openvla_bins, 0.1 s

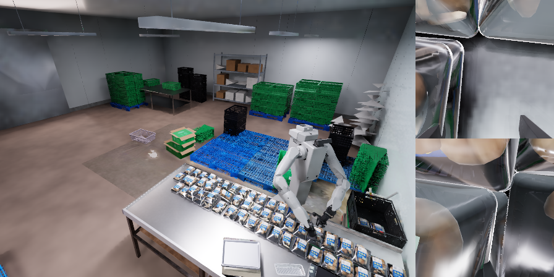R 981 938 1804, 44 82 37, -44 56 -71, 0. L 1096 874 1959, -42 83 38, 43 -19 88, 53. Base. Camera 1727, 0 -89 -45

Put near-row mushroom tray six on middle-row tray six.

127 132 127 130 128 127 0 127 124 131 129 130 129 154 128 128 128
